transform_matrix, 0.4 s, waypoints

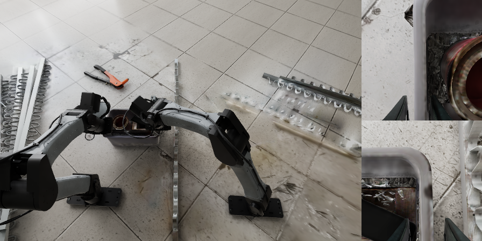R 305 85 89, 49 4 -87, 7 -100 0, 32. L 267 315 86, 42 3 -91, 6 -100 0, 22. Camera -171 -26 828, 56 2 -83, 6 -100 1
right matrix: 0.867 0.070 0.493 0.305 0.059 -0.998 0.038 0.085 0.495 -0.003 -0.869 0.089; gripper: 0.032
left matrix: 0.906 0.061 0.419 0.267 0.055 -0.998 0.026 0.315 0.420 -0.001 -0.908 0.086; gripper: 0.022

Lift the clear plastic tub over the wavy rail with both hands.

right matrix: 0.869 0.053 0.492 0.305 0.037 -0.998 0.041 0.085 0.493 -0.017 -0.870 0.089; gripper: 0.000
left matrix: 0.907 0.062 0.416 0.267 0.056 -0.998 0.027 0.316 0.417 -0.002 -0.909 0.086; gripper: 0.000
